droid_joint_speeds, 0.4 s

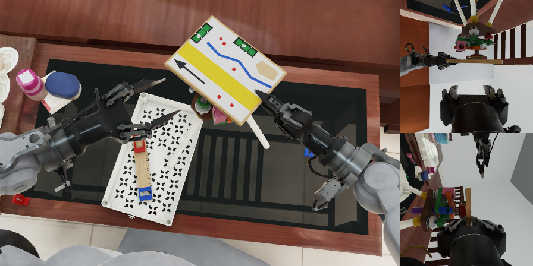R joints -23 42 -41 87 -47 32 28, 469 32 360, 26 97 2, 4 -3 100, 12. L joints -49 21 128 -130 130 28 -4, 362 176 436, 78 -62 -6, 62 79 -2, 66. Camera 120 -5 1193, 26 12 -96, 43 -90 0

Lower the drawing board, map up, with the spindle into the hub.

[0.09, 0.01, -0.17, -0.05, 0.00, -0.06, 0.10, 1.00, 0.00, 0.00, 0.00, 0.00, 0.00, 0.00, 0.00, 0.24]
